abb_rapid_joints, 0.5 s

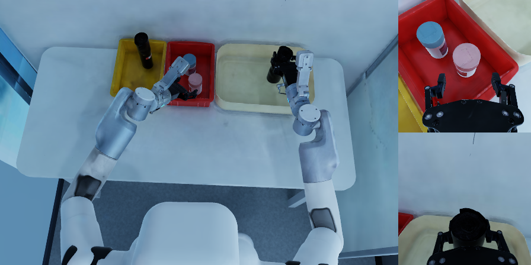R joints 28 25 -16 -89 32 29 -4, 668 -237 215, 96 18 -20, 19 -98 0, 45. L joints -39 24 34 -89 -33 57 -8, 590 76 112, 62 -44 -64, -58 -82 0, 69. Camera 26 2 1163, 35 1 -94, 7 -100 1
T_ROB_R: MoveAbsJ [28.3,24.8,-15.9,-89.1,32.2,29.1,-4.2], vmax, fine, tool0;
T_ROB_R: g_MoveTo 45.1;
T_ROB_L: MoveAbsJ [-39.1,24.4,34.4,-88.9,-32.9,57.1,-8.2], vmax, fine, tool0;
T_ROB_L: g_MoveTo 69.1;

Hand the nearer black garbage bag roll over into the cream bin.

T_ROB_R: MoveAbsJ [25.4,24.5,-17.1,-83.8,30.4,21.8,-2.6], vmax, fine, tool0;
T_ROB_R: g_MoveTo 0.0;
T_ROB_L: MoveAbsJ [-40.2,25.7,36.3,-88.8,-36.3,56.1,-6.2], vmax, fine, tool0;
T_ROB_L: g_MoveTo 69.6;
